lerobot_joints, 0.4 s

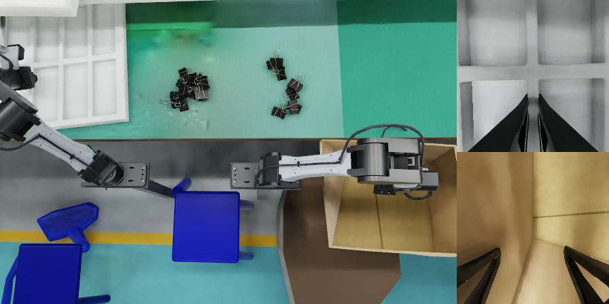R joints -92 139 70 -16 -20 4, 47 -622 -146, 35 -11 -93, -93 5 -35, 98. L joints 50 112 74 -34 18 42, 308 522 31, 42 3 -91, 10 -100 1, 15. Camera -140 -198 1041, 20 8 -98, 2 -100 -7
{"right_j1.pos": -91.7, "right_j2.pos": 138.6, "right_j3.pos": 70.5, "right_j4.pos": -15.8, "right_j5.pos": -20.4, "right_j6.pos": 3.6, "right_grip.pos": 100, "left_j1.pos": 50.2, "left_j2.pos": 112.2, "left_j3.pos": 74.0, "left_j4.pos": -33.9, "left_j5.pos": 17.7, "left_j6.pos": 41.8, "left_grip.pos": 15}

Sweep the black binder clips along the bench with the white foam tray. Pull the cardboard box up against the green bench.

{"right_j1.pos": -89.9, "right_j2.pos": 135.4, "right_j3.pos": 68.8, "right_j4.pos": -15.9, "right_j5.pos": -23.3, "right_j6.pos": 3.9, "right_grip.pos": 100, "left_j1.pos": 50.4, "left_j2.pos": 112.6, "left_j3.pos": 74.3, "left_j4.pos": -33.9, "left_j5.pos": 17.1, "left_j6.pos": 42.1, "left_grip.pos": 10}
